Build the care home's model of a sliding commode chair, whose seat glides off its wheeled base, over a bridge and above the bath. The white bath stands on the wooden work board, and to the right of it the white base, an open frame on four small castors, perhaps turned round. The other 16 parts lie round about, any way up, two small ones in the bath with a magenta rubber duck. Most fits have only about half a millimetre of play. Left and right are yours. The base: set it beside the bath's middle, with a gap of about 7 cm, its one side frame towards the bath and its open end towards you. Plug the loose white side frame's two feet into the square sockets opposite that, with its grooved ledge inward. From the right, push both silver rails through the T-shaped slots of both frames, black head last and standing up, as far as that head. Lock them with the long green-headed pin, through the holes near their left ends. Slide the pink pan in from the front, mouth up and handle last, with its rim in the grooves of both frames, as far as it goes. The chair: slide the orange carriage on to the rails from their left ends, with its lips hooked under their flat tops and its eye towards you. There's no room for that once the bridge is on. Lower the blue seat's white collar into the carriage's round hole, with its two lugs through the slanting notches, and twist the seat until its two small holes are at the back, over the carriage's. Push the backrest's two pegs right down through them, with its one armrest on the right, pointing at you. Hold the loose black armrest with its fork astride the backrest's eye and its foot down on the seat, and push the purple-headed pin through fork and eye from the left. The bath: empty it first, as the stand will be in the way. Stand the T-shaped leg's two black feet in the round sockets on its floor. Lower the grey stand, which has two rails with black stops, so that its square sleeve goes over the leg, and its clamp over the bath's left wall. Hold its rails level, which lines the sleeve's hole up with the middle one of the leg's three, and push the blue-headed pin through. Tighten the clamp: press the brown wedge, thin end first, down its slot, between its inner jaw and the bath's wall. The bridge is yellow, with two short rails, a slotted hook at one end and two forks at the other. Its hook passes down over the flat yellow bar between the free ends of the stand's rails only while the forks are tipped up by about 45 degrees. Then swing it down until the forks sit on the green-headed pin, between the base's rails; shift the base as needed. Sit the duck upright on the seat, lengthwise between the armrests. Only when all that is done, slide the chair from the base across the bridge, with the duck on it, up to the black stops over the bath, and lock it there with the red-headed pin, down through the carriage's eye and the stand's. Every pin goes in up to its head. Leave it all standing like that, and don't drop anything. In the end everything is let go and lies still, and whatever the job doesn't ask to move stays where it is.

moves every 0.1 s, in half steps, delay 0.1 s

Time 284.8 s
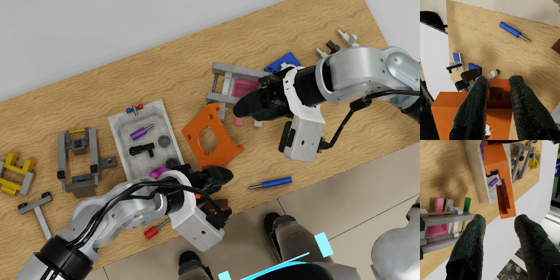C575 R506685311435575495425435488028e577662297 L501701291566567534442574467018e441665241

R492496493516476502500 L500490506
R494498493510484502500 L500490506
R492500493508486501500 L500490504
R487500490508486501500e484514509 L500490504
R488500493507488503500e484512509 L500490504
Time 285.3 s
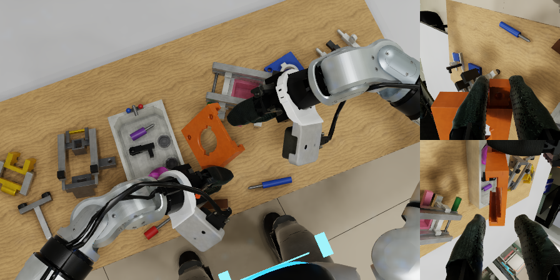C575 R504685309435576492430437468028e574663299 L501701291566567534442574467018e441665241

R493500497504494501500 L500490504
L500490504
L500490506
L500492504
L500492504
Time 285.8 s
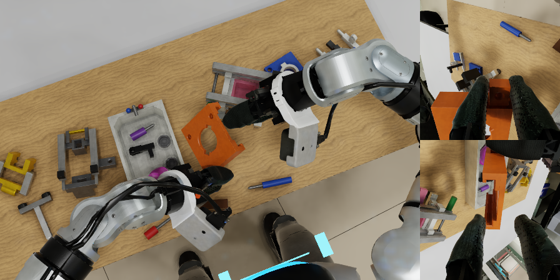C575 R503685308435576491431437463028e572665300 L501701292566567534442575467018e441665241

L500492504
L500492504
L500494504
L501494503
L500492504
L499494504
L499494502
L501494503
R489508496499500504500 L499494504
R478516491500502504500 L499494504
R477516493 L499494502
R481512495 L499494504
R486514499 L500494504
R487516499 L499494504
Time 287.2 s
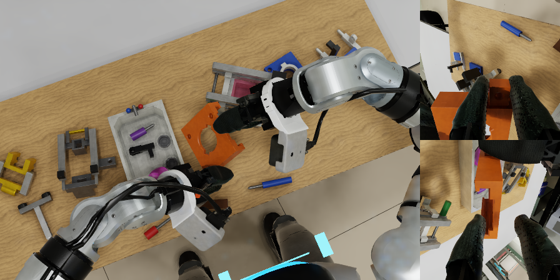C575 R499687307433574492433435465028e571666300 L501701292566567534442575467018e441665241

R487516499 L499494504
R491512501 L500494504
R493510502 L500494504
R494510500 L499494504
R491510501 L499494504
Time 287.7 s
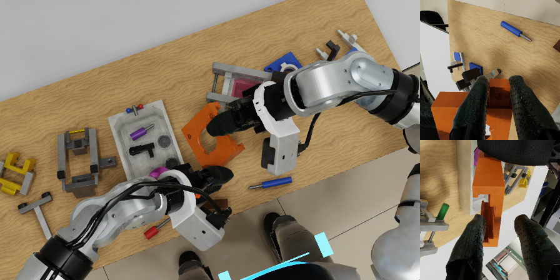C575 R497689307433574492433435464028e569668301 L501701292566567534442575467018e441665241

R491510501 L501494503
R494508500 L499494504
R497504501 L499494504
L501494503
L499494504
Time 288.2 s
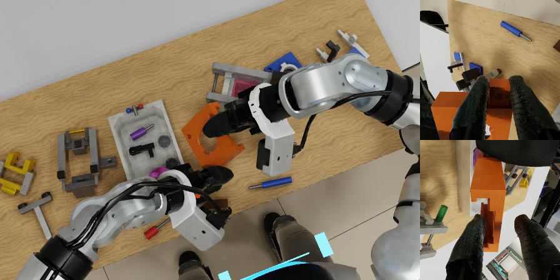C575 R496691307433574492432435465028e569669301 L501701292566567534442575467018e441665241

L499494504
L501494503
L500494504
L499494504
L499494502
L501494503
L500494504
L499494504
L499494502
R500504500 L501494503
R501506498 L500494504
R500502500 L499494504
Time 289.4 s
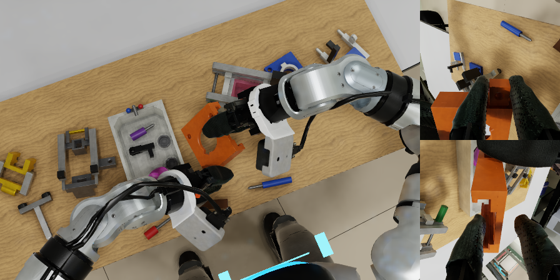C575 R496691306433574492432436464028e569669301 L501701292566567534442575467018e441665241

R500496500 L499494502
R501496503 L501494503
R500496500 L500494504
R500496500 L499494504
R500496500 L499494502
R500496500 L501494503
R500496500 L500494504
R500496500 L499494504
R499496502 L499494502
R499496502 L501494503
R500496500 L500494504
R500496500 L499494504
R500496500 L499494502
R500496500 L500494504
R500496500499500502473 L499494504
R500496500499500502473 L499494504
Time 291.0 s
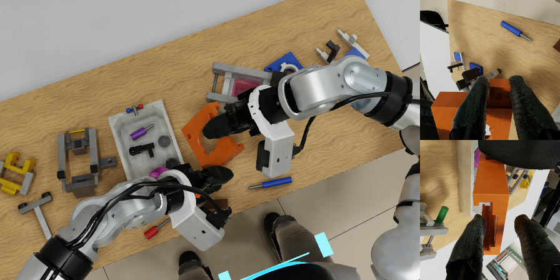C575 R496691306434574492432436464021e569669301 L501701292566567534442575467018e441665241

R500496500499500502486 L499494504
R500494500499500502495 L501494503
R500494500499500502495 L501494503
R500496500499500502495 L499494502
R499496502 L499494502
R499494502 L499494502
R500496500 L501494503
R498496499 L501496503
R498496499 L501494503
R500496500 L501494503
R498496499 L501494503
R498496499 L499494502
R500496500 L501494503
R498496499 L501494503
R500496500 L499494502
R500496500 L501494503
R498496499 L501494503
R500496500 L499494502503500499523
R500496500 L501496503503500499523
